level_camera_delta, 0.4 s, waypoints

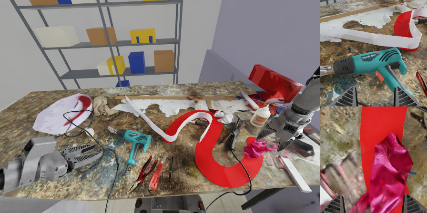R 537 539 356, 7 99 7, -69 0 72, 80. L -291 446 276, 48 58 66, 81 0 -59, 50. Base. Camera 628, -2 62 79, 100 3 0

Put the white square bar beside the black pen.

R559512457484453511484 L500500500500500500501 B500500500
